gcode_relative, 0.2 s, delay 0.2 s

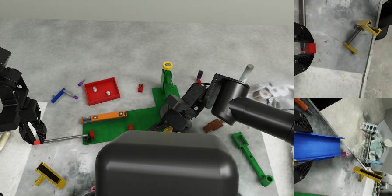R 303 12 92, -54 62 -57, 78 62 -6, 54. L 331 420 78, -29 -6 -95, -22 98 0, 22. Camera -20 18 833, 59 2 -81, 4 -100 0

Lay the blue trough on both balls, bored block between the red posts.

T1 G91 G1 X0.5 Y-0.1 Z0.3 A0.0 B0.0 C0.0 S42.2
T2 G91 G1 X0.0 Y0.0 Z0.0 A0.0 B0.0 C0.0 S9.8
